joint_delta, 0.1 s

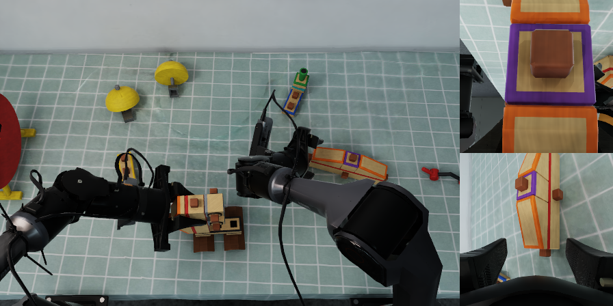R joints 48 117 -65 -53 68 16, 330 -174 59, 43 -62 -66, -74 18 -65, 69. L joints -22 74 -34 -69 49 -69, 183 59 153, 6 -78 -62, 100 6 1, 31. Camera -7 -3 852, 40 0 -92, 1 -100 0

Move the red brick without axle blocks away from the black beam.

R500500500500500500501 L498520505506492503469
